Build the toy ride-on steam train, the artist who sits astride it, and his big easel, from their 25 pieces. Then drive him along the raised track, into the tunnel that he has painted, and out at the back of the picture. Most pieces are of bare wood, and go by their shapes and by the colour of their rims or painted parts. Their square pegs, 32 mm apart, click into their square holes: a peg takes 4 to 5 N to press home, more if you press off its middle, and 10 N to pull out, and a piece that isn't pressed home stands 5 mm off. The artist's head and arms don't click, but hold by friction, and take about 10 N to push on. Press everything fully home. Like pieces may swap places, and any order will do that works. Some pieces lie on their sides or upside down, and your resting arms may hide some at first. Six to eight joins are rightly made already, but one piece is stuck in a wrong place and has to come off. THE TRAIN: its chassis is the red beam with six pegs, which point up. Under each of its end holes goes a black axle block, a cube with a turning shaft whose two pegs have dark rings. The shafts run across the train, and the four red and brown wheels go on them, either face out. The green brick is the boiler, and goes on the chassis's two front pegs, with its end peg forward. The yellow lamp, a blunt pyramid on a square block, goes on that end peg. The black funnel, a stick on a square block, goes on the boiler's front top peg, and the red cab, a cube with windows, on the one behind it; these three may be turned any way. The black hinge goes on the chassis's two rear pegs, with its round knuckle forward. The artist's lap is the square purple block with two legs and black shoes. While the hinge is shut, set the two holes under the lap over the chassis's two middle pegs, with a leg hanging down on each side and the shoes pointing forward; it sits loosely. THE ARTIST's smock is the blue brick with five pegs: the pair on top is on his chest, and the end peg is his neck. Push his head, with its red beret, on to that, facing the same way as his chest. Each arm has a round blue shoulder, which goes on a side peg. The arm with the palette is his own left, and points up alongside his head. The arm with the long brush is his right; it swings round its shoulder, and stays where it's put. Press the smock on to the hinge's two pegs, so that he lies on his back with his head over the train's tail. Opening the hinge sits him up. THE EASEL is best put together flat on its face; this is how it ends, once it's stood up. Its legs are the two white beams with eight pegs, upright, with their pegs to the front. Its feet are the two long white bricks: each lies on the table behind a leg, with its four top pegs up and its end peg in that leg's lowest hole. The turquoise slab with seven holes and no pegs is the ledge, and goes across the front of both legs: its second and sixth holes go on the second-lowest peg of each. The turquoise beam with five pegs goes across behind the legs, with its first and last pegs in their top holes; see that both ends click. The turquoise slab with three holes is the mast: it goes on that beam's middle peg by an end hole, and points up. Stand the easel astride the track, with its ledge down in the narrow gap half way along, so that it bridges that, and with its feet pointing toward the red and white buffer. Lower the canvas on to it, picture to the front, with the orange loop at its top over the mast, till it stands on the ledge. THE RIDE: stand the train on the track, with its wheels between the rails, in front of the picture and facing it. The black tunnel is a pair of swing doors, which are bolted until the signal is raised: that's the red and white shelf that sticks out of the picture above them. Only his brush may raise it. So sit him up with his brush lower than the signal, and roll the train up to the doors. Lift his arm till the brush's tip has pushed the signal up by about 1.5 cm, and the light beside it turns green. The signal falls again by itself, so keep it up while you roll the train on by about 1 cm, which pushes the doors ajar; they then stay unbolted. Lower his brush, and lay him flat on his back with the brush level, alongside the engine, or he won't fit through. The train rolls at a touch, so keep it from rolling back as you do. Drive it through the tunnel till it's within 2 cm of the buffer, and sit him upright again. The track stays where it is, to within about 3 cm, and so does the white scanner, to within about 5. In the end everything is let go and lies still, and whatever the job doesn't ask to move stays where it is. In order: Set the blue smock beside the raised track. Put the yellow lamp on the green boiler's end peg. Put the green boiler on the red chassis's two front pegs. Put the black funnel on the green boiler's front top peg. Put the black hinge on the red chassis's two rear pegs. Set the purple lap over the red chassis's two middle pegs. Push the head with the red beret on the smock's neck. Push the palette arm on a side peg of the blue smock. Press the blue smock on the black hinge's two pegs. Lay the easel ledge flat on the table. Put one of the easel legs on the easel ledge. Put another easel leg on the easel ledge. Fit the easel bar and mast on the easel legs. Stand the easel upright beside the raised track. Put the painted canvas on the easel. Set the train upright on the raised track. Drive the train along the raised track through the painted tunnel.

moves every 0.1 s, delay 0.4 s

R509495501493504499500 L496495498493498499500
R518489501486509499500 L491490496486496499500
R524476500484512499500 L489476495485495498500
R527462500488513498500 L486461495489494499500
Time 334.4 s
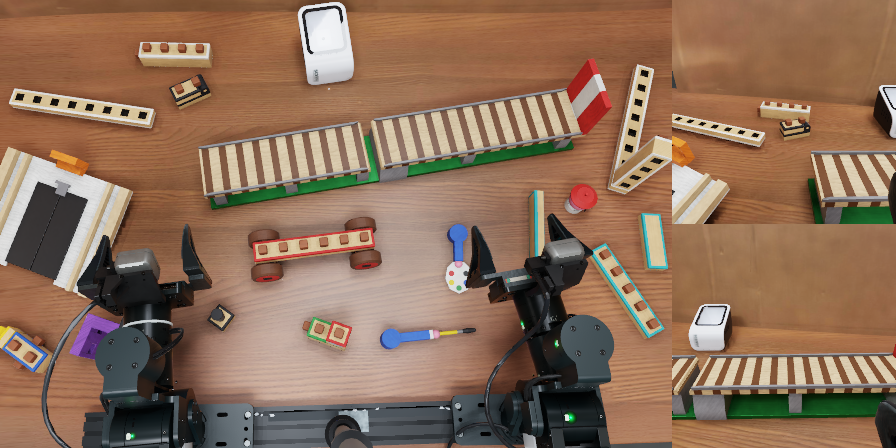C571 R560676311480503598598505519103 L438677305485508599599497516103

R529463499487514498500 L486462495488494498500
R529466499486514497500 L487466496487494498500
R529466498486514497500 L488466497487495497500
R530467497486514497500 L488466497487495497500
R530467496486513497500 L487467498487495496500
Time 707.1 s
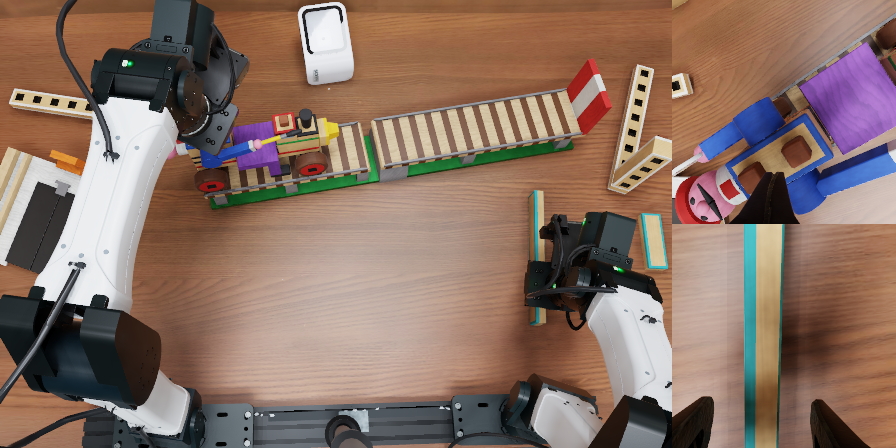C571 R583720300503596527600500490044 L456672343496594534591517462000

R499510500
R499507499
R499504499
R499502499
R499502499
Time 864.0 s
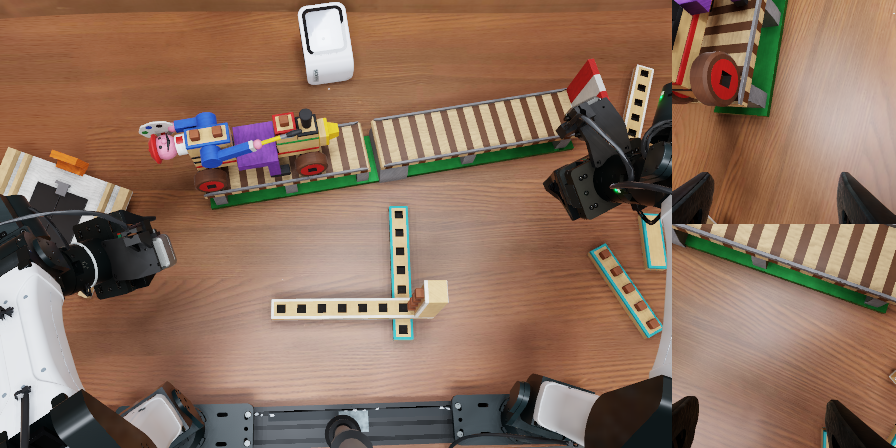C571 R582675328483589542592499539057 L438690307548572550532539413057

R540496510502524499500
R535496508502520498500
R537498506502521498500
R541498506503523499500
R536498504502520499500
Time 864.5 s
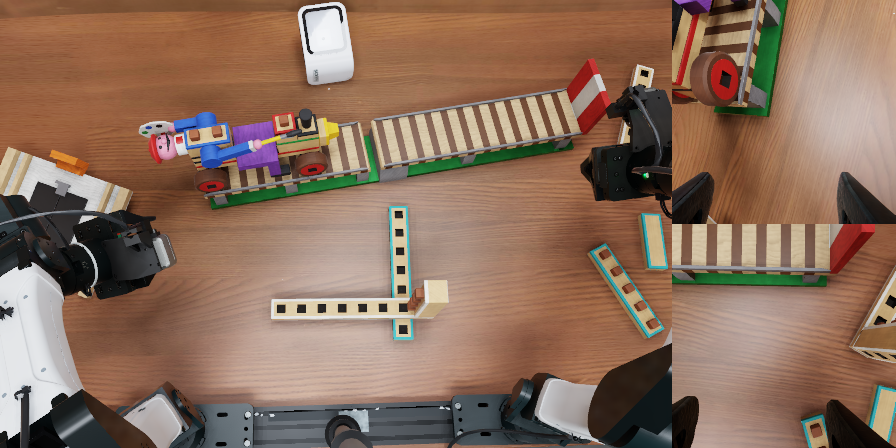C571 R596676333495589546599500511057 L438690307548572550532539413057

R536500502502521499500
R535498503503520498500
R537499502502521499500
R526501500500515499500
R520503503501511499500
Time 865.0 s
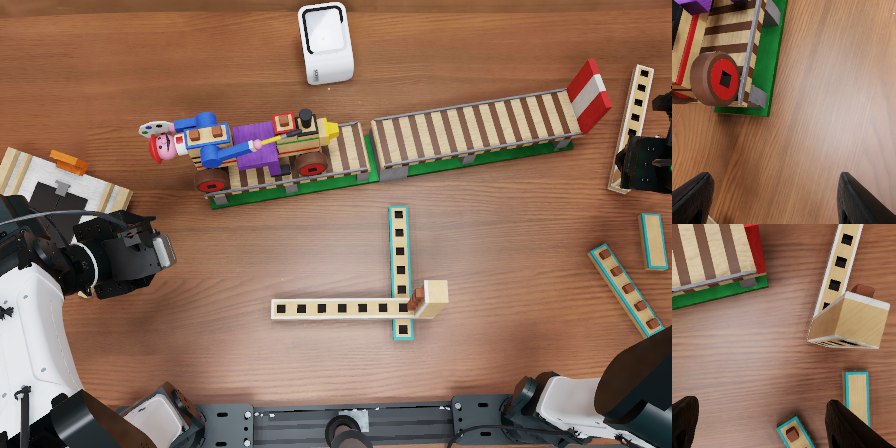C571 R608678335505588548599501488057 L438690307548572550532539413057

R516503506502508497500
R514507505500507498500
R511511502498506499500
R510512501498506499500
R510511501498505499500
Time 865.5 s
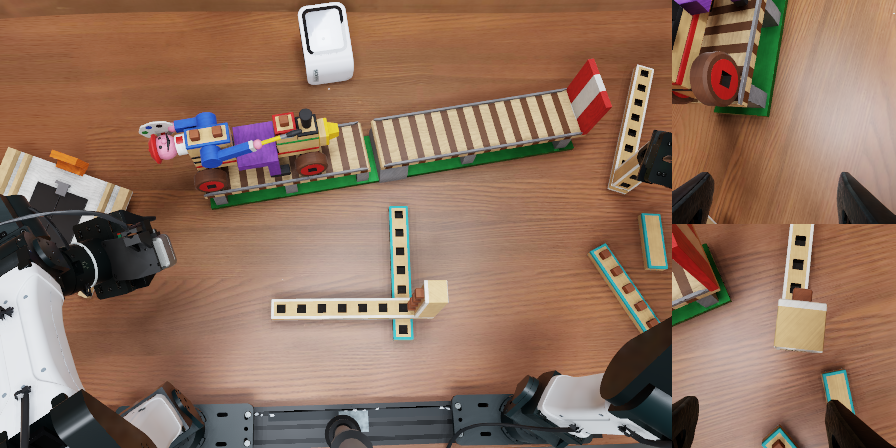C571 R617679337513586550596501474057 L438690307548572550532539413057

R508512499498505500500
R508513499497505500500
R508512498498505500500
R507510497498505499500
R506508495498505499500
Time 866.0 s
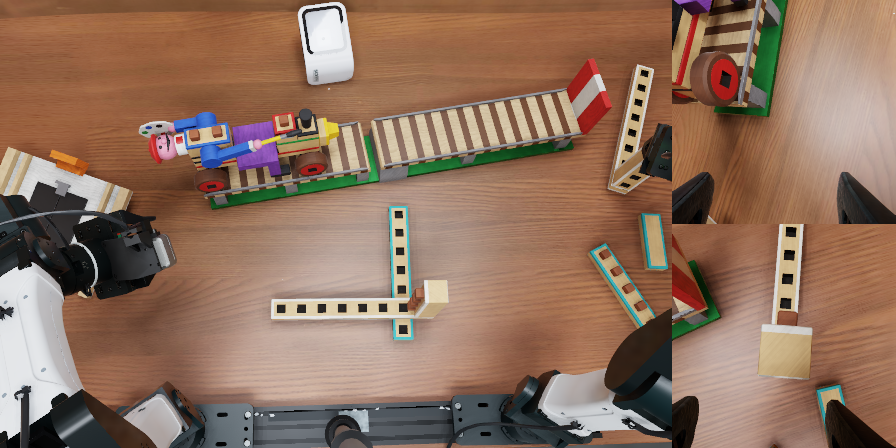C571 R619682340514585550596501472057 L438690307548572550532539413057

R505507495497504499500
R505506495497504499500
R505505495497504499500
R505505496498504499500
R505505496498504500500
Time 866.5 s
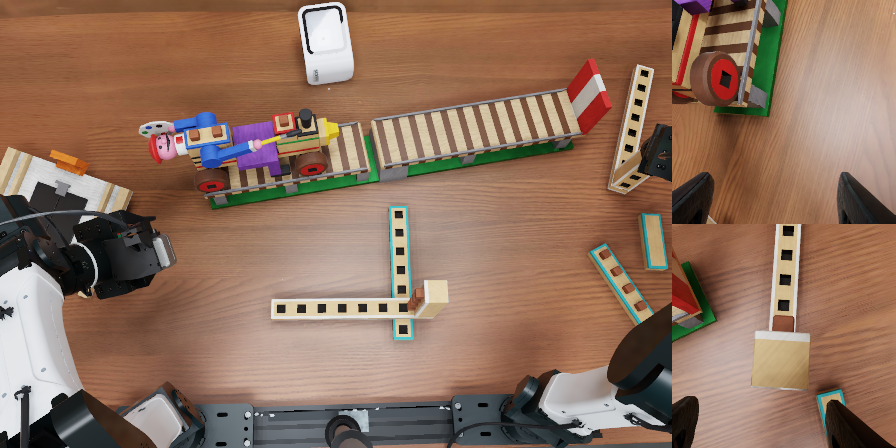C571 R620684340514585550596501470057 L438690307548572550532539413057

R504505496498504500500
R505505496498503499500
R505505496498503499500
R504505496498503499500
R504505496498503500500
R505505496498503500500
R504505496498503499500
R504505496498503499500
R504505496498503499500
R504505496498503499500
R504505496498503499500
R504504496498503500500
R503503497498503500500
R502502498
R502502499
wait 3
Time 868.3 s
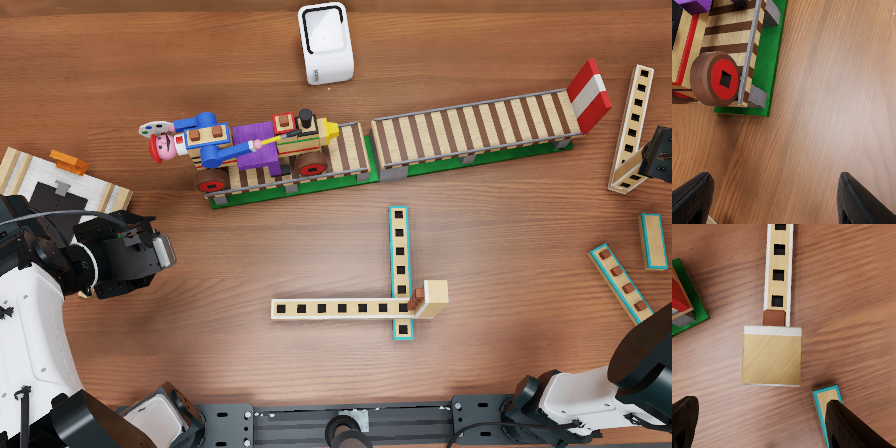C571 R621685339516586549595500468057 L438690307548572550532539413057

hold
R502508504
R504515508
R505522512
R504526511
R502525510
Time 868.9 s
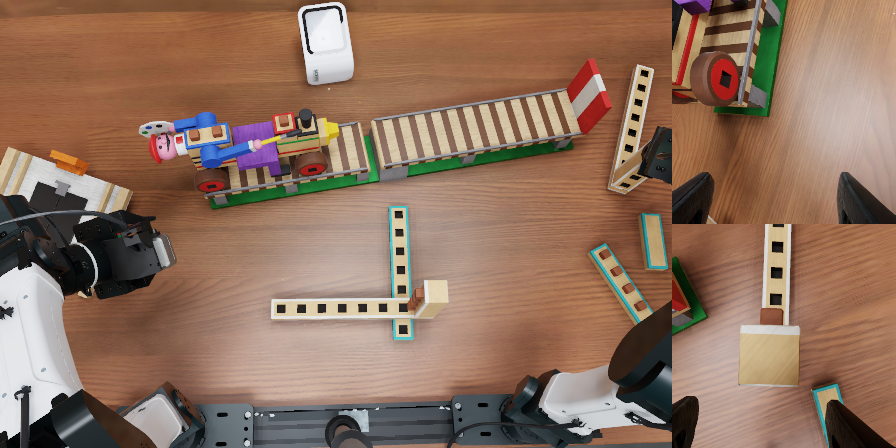C571 R621686339516586548594500467057 L438690307548572550532539413057

R501521509
R500517508
R498511505
R497510505
R496509506
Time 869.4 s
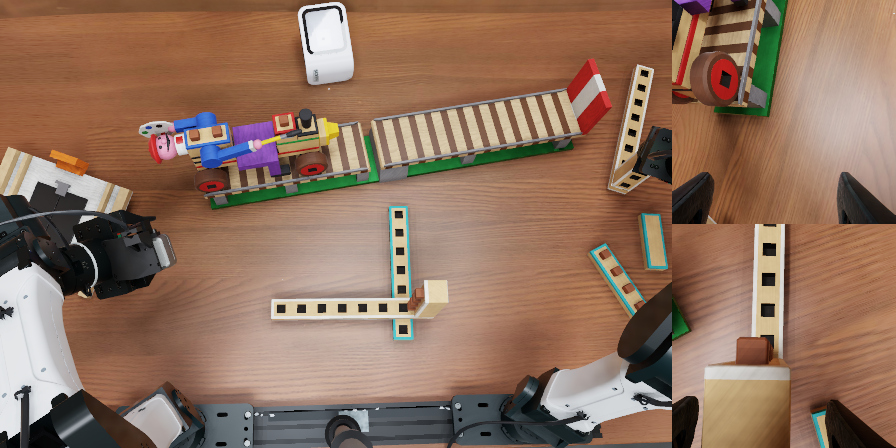C571 R624694344517586548594500466057 L438690307548572550532539413057

R497511506
R496511505
R497511505
R496511506
R496508504
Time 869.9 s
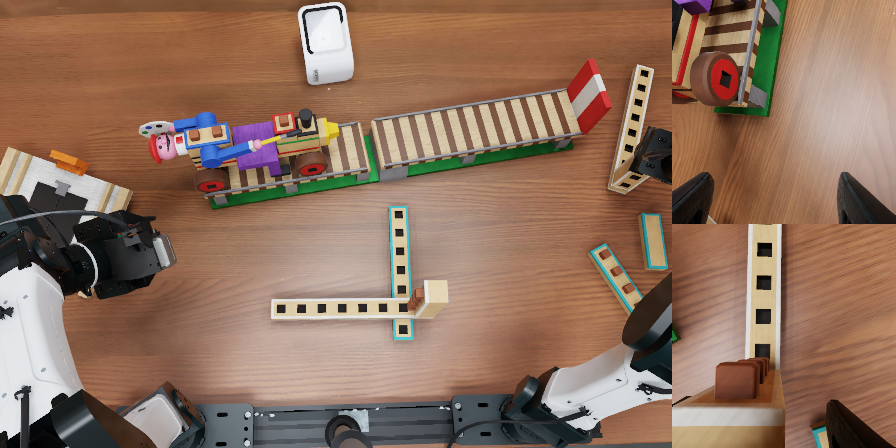C571 R625698346517586548594500466057 L438690307548572550532539413057

R495505503
R495503502
R496503502
R496502502
R495503502
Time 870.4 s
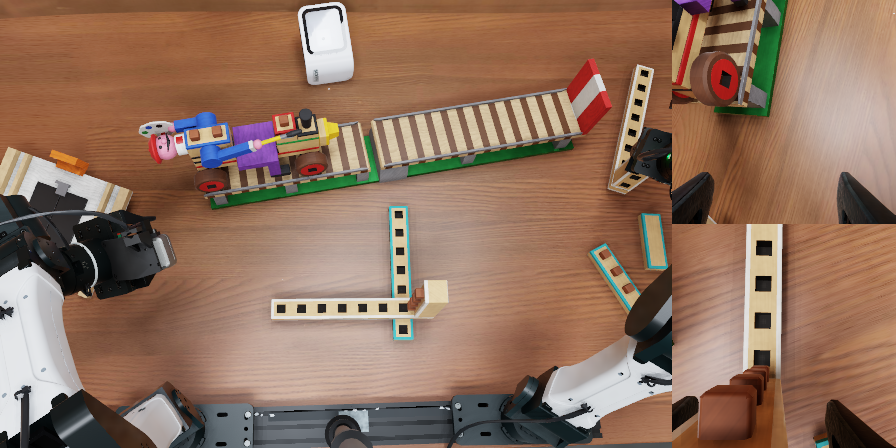C571 R626701347517586548594500466057 L438690307548572550532539413057

R495502502
R495502502
R495503502
R495502502
R495502502
R495502502
R495502502
R495502502
R496502502
R498502501
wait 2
R500501500500500500460
R500501500500500500460
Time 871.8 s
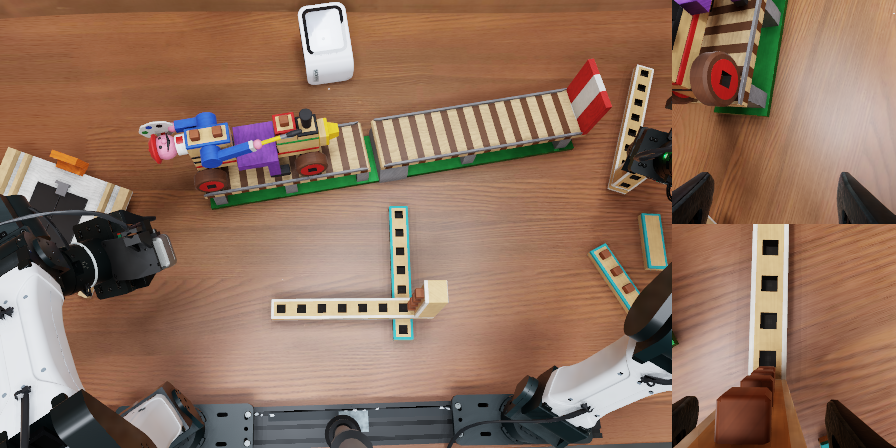C571 R625701348517586548594500467057 L438690307548572550532539413057

R500501500500500500463
R500501500500500500470
R500501500500500500470
R500501500500500500470
hold
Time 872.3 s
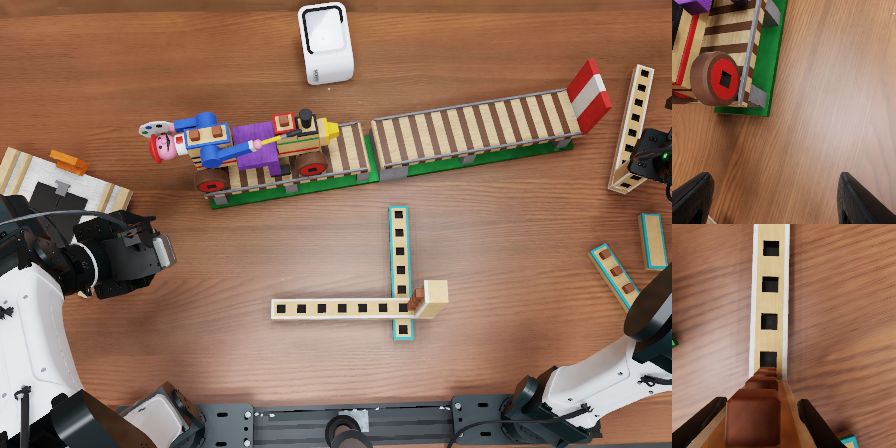C571 R625701348517586548594500467031 L438690307548572550532539413057

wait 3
R500486499
R500471499
R496448497500495497490
R494427498503489493490
R490414495506483489490
R494426501509486489490
R491422500510483488490
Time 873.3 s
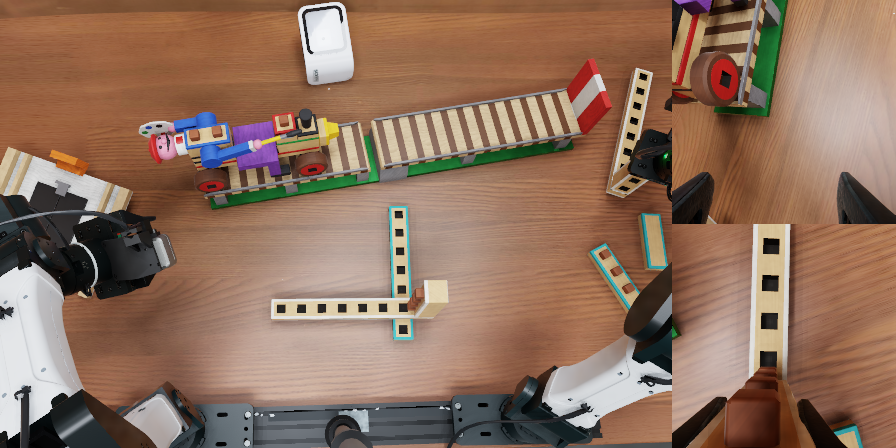C571 R623699346514589543594501467031 L438690307548572550532539413057

R482423491508481490490
R474417483508478490490
R482427493511482490490
R478430489512480490490
R470435480508478491490
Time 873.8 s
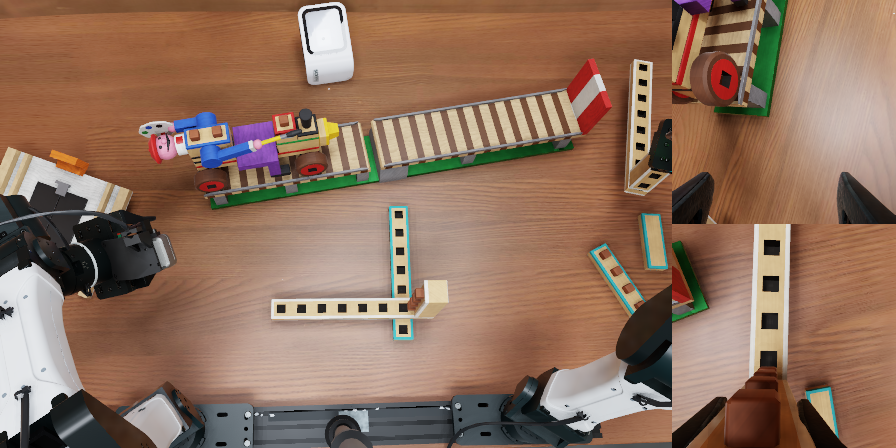C571 R619682339512591541598495481031 L438690307548572550532539413057

R464440473507477492490
R467439478511478491490
R467444478511479493490
R473457486509483495490
R472463486508482496490
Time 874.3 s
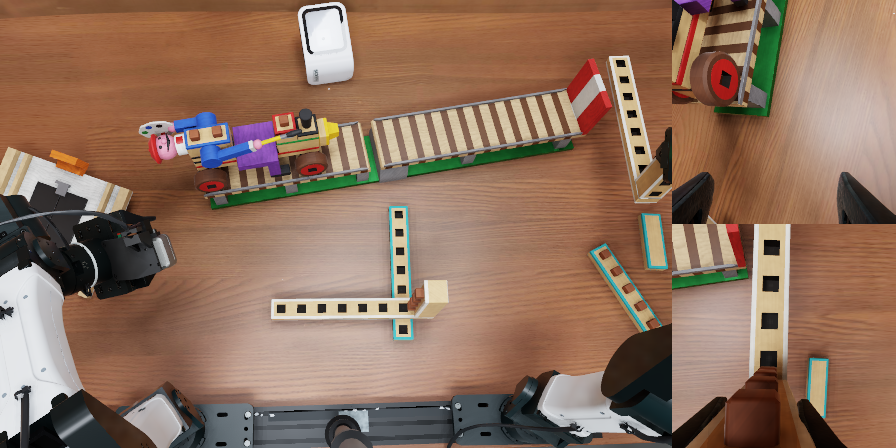C571 R609664330508590543599490503031 L438690307548572550532539413057

R469466482508481496490
R465465476508480496490
R461465475510478496490
R459470474509476497490
R464475479508479498490
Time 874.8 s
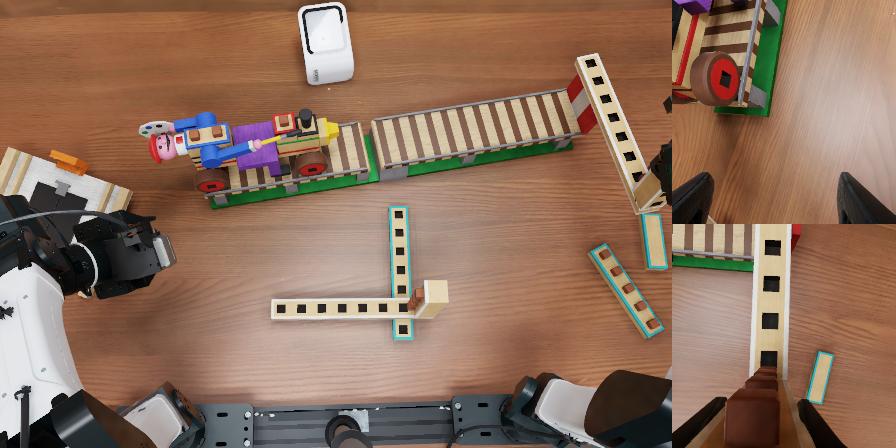C571 R600656321501590544597488522031 L438690307548572550532539413057

R462483479507477499490
R459488479506475500490
R466491483505480500490
R465495486506478501490
R463500486505477503490
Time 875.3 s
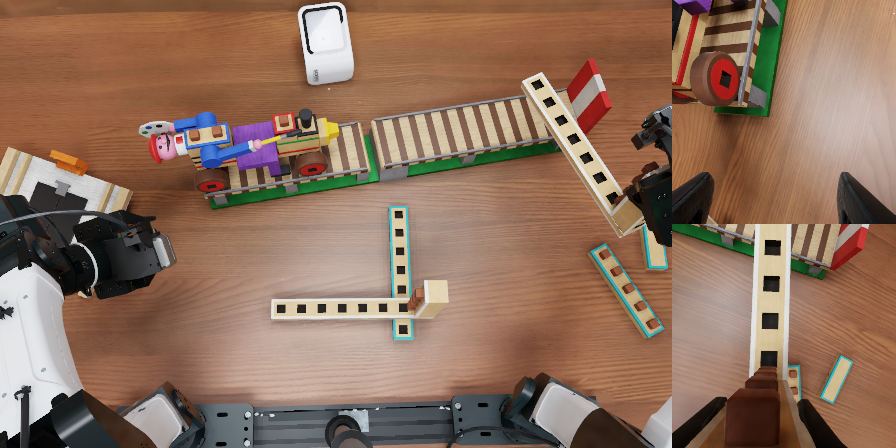C571 R588650311493588546589485543031 L438690307548572550532539413057

R459505488504473504490
R458507491505472505490
R459510498505471505490
R459512503505472506490
R460514509506473506490
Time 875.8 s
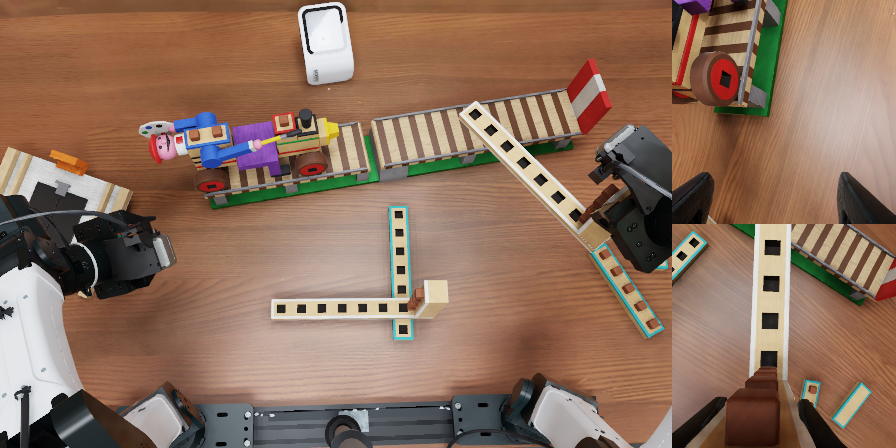C571 R576652306480589542574486566031 L438690307548572550532539413057

R461517511504474507490
R470512509503480507490
R471512509503482507490
R469513512504482506490
R467515512503482506490
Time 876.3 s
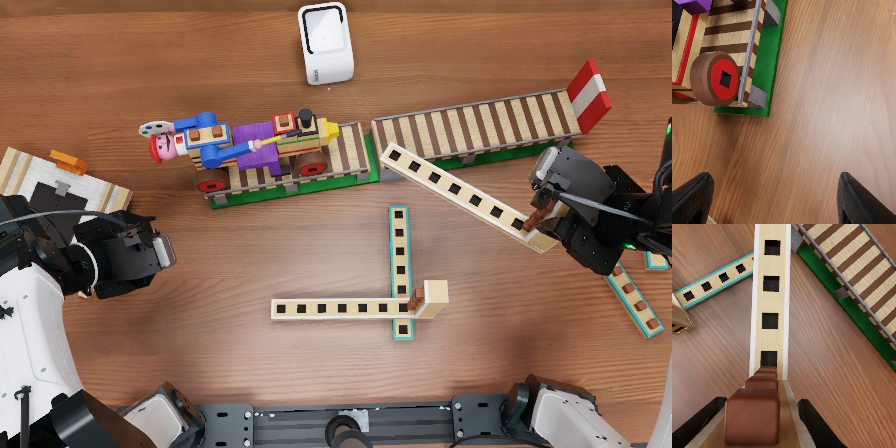C571 R562662308463587532548488587031 L438690307548572550532539413057

R466517511501483507490
R466518511501483507490
R464519511501483507490
R473511506501487506490
R473510504502488506490
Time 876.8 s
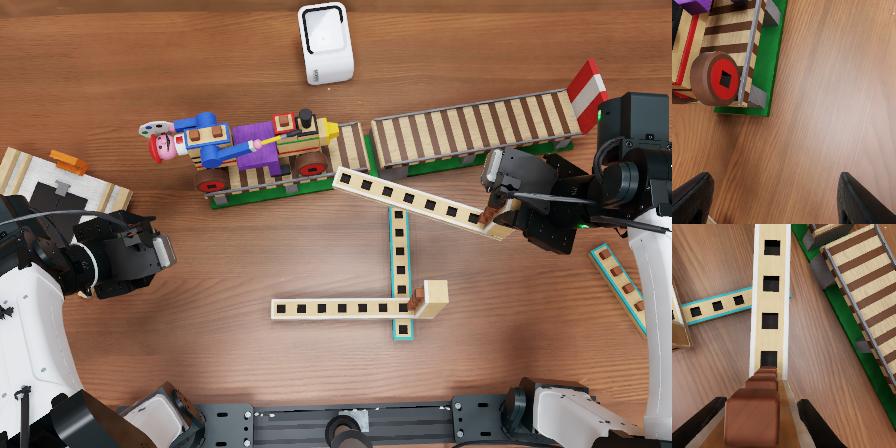C571 R552671313455586523528489595031 L438690307548572550532539413057

R471511506503488506490
R468514506501487506490
R472513503500489506490
R481511501501492506490
R487508499501495506490
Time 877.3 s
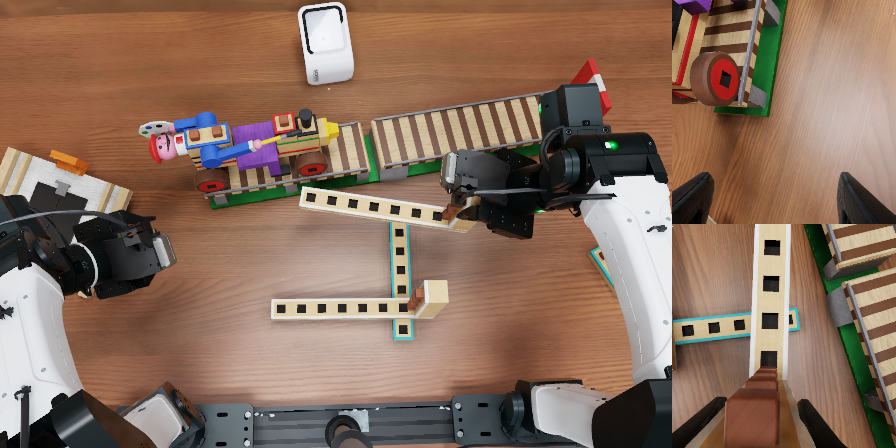C571 R541681318450585516512489599031 L438690307548572550532539413057

R490507498500496505490
R490505498500496505490
R491503498501496505490
R491502498501496505490
R491501499501496505490
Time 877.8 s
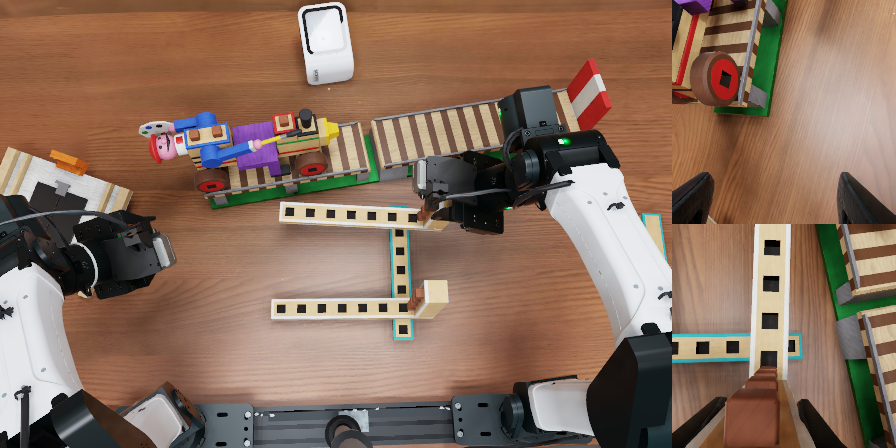C571 R536689320448585511504490599031 L438690307548572550532539413057

R491501499501497505490
R492501499501497505490
R492498498501497505490
R492495498501497505490
R492493498501497505490
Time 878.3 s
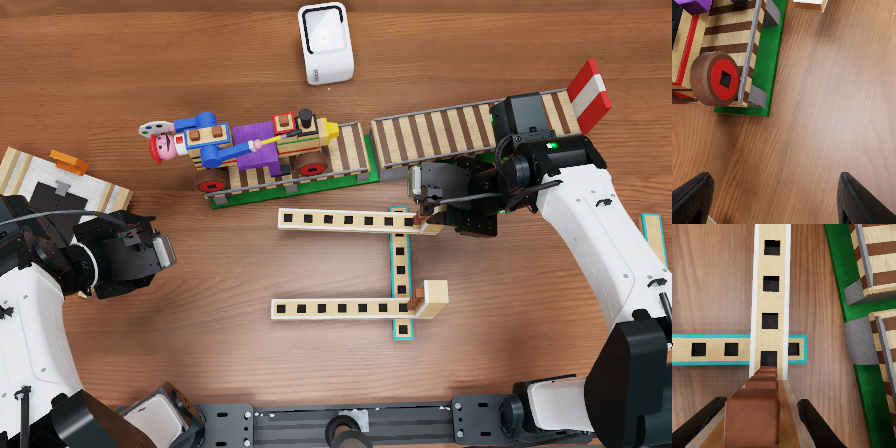C571 R535694320448585510503490599031 L438690307548572550532539413057

R493492498501497505490
R493492499501497505490
R493492499501498505490
R493492499501498505490
R493492499501498505490
R493492499501498505490
R493492499501498505490
R493492499501498505490
R494493499501498505490
R495494499501498503490
R497495500
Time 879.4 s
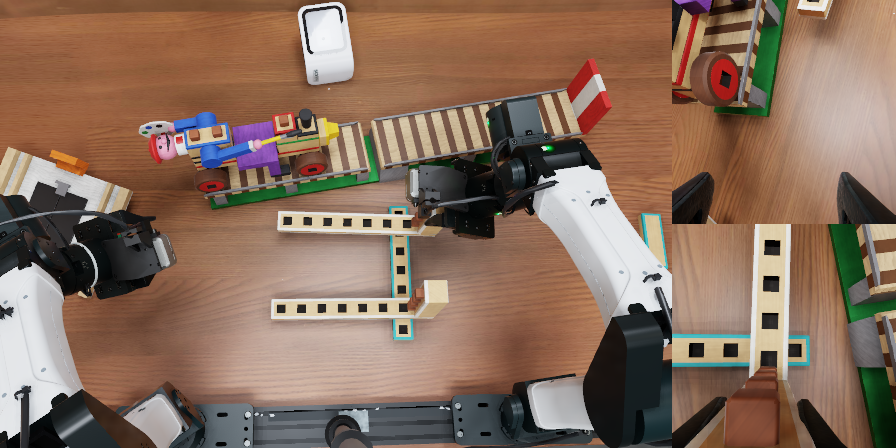C571 R535695320448585509502490600031 L438690307548572550532539413057

R499495500
R499496501
R499496501
R499496501
R499496501
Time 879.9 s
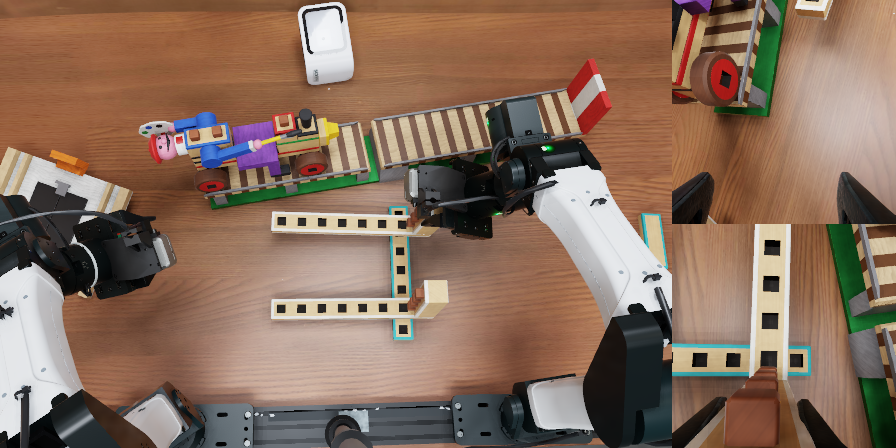C571 R533694319445583508501490600031 L438690307548572550532539413057

R499496501
R499496501
R499496501
R500496501
R500496501
R500496502
R500496502
R500502501
R499507501501500501490
R499509499
R500512497
R501514495
R502514495
R502513495
R504514493497500498490
R506514493497500498490
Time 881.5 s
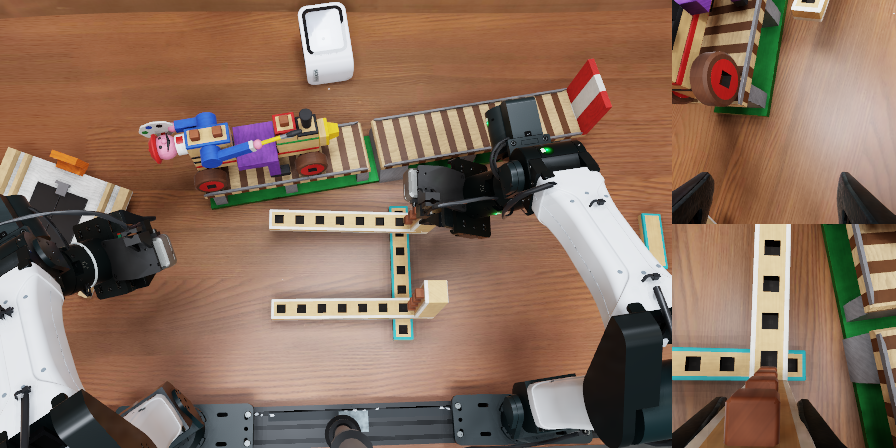C571 R533695320444582510500488599031 L438690307548572550532539413057

R506513494497500498490
R507513493497501498490
R508513493497501498490
R507512493497501498490
R506510495498501498490
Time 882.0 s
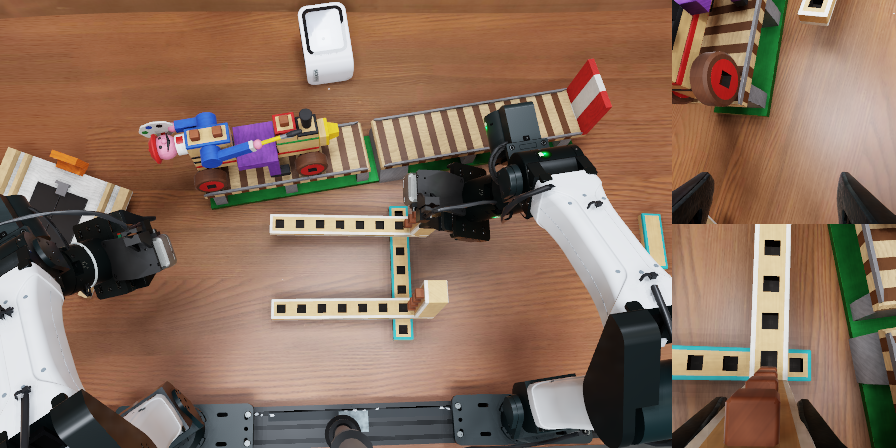C571 R533697319444582509499489599031 L438690307548572550532539413057

R506509496498502498490
R506509496498502498490
R506509496498502498490
R506509496497502498490
R506509496497502498490
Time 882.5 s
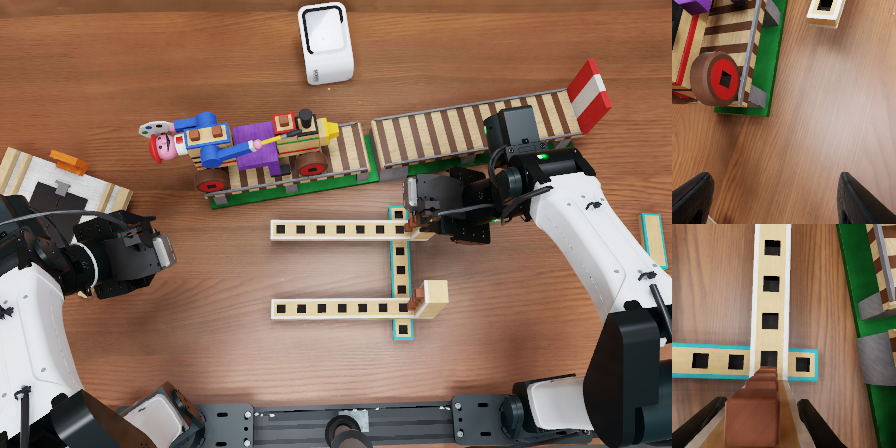C571 R533697318444582508498489599031 L438690307548572550532539413057

R506509496498502498490
R506509496498502498490
R506509496498502498490
R506509496498502498490
R506509496497502498490
R506509496498502498490
R505508496498501498490
R505508496498501497490
R505508496498501497490
R505508496498501497490
R508508498498502496490
R510509500499503495490
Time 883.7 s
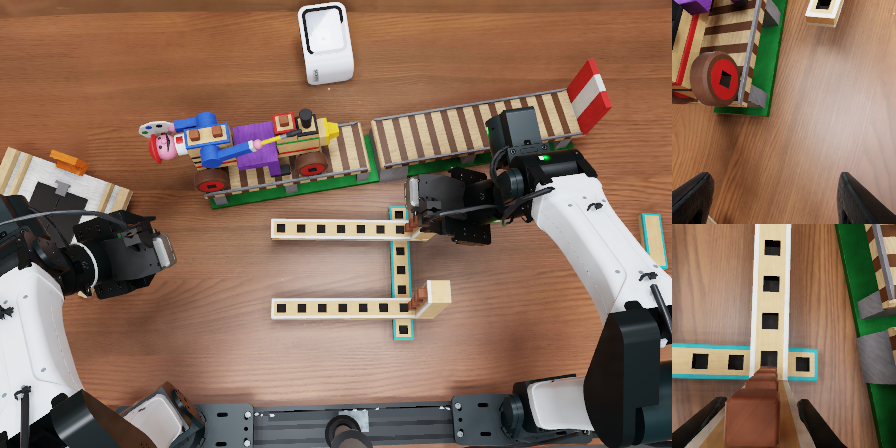C571 R534698318443582509499489599031 L438690307548572550532539413057

R512510501499503494490
R515511502499504492490
R516511502500504492490
R518512503500504490490
R520513503500504489490
R521513504500505489490
R521513504500505489490
R521513503500505489490
R520513503500504489490
R520513503500504489490
R520513503500504489490
R520513503500504489490
R520513503500504489490
R518513502500504489490
R515513501499503489490
R515513501499503489490
R513512499499504491490
R510511497498505493490
R508511495497503494490
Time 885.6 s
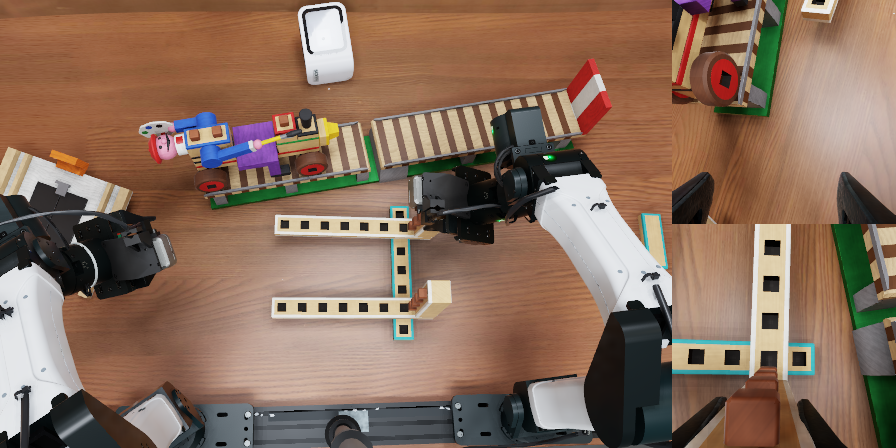C571 R535698319444582510501489599031 L438690307548572550532539413057

R505511493496500495490
R504511493495499495490
R502511491495499496490
R500510490494498498490
R499510489494498498490
R499510489494498498490
R500510490494499498490
R501511490494499498490
R501511490494499498490
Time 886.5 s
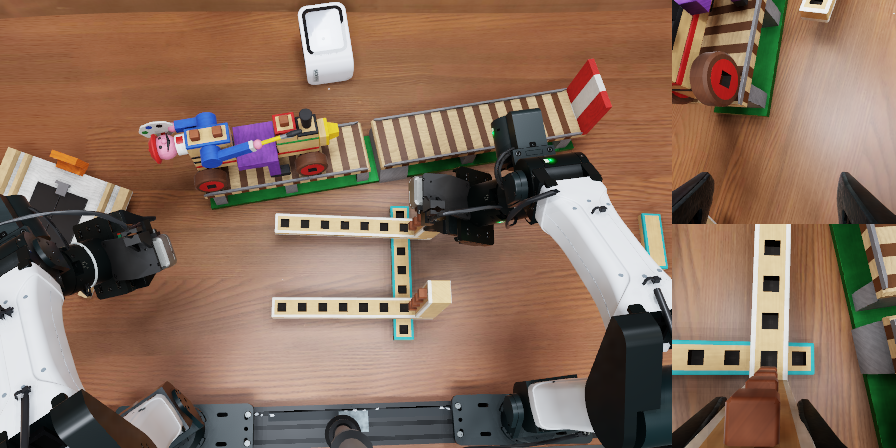C571 R535698319444582511501488599031 L438690307548572550532539413057

R500510490494499498490
R500511490494499498490
R500511490494499498490
R500510490494499498490
R500510490494499498490
R500511490494499498490
R500511490494499498490
R500511490494499498490
R501511490494499498490
R501511490494499498490
R498510487493497499490
R496510485491496500490
R496509485491496500490
R494506488494498501490
R493506485493499501490
R493507485493499501490
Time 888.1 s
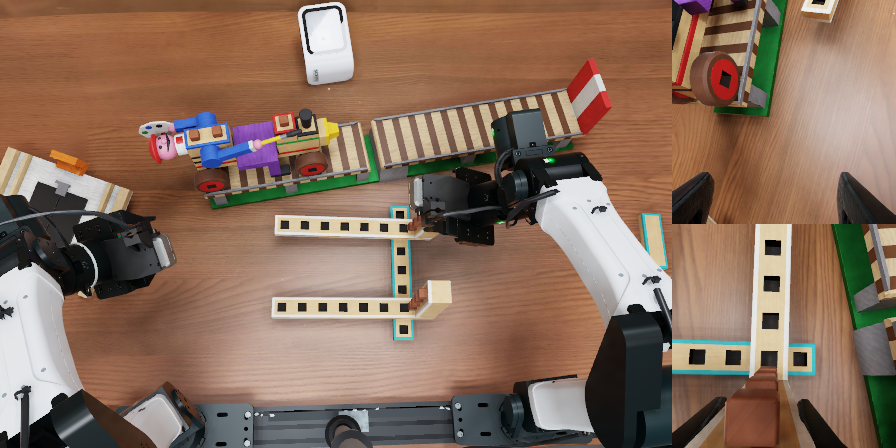C571 R535699317444583507500491600031 L438690307548572550532539413057

R492507483492499502490
R491508480491498502490
R491508480491498502490
R491508480491498502490
R491508481491498502490
R491508480491498502490
R491508481491498502490
R491508481491498502490
R491508480491498502490
R491508481491498502490
R494511486491499498490
R498514492492499494490
R501518497493500490490
R505521502493500486490
R508527501490498481490
R512535500487497477490
R513534497489500478490
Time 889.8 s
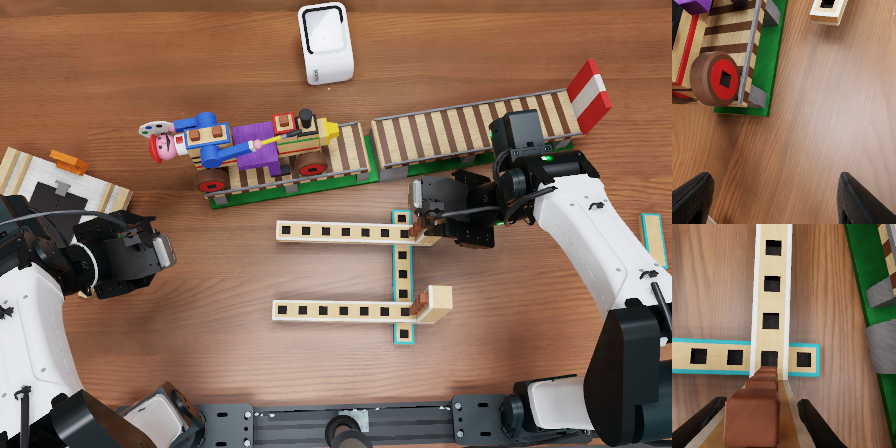C571 R535699317445583506501493600031 L438690307548572550532539413057

R515536494491503479490
R518537491492502481490
R520537490493499483490
R520537490493499484490
R520537490493499484490
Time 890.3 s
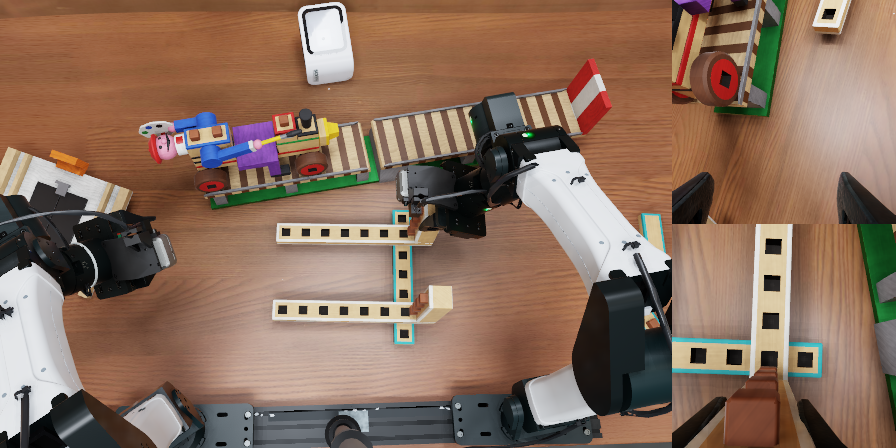C571 R533700319452588500501500600031 L438690307548572550532539413057

R510523495496499490490
R501509500499499497490
R497503501500498500490
R492496502502498503490
R493496503502498502490
R494497503
R494497503
R494497503
R494497503
R494497503
R494497503
R494497503
R494497503502498502528
R494497503502498502527
R493497503502498502523
R493497502501498502500
R493497502501498502500
R493497502501498502500
